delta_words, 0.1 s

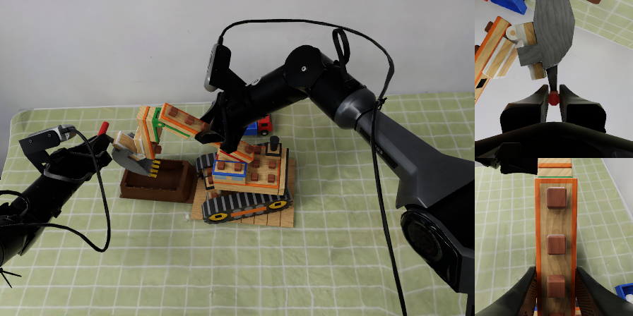R -85 489 376, -76 65 7, 10 1 99, 31. L -291 523 380, 25 32 91, -90 41 10, 12. Camera 711, -4 84 54, 100 5 0

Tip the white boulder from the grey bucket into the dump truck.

R left 3 down 5 away 1 tipaway 0 close 4 L down 7 away 1 tipaway 0 close 5
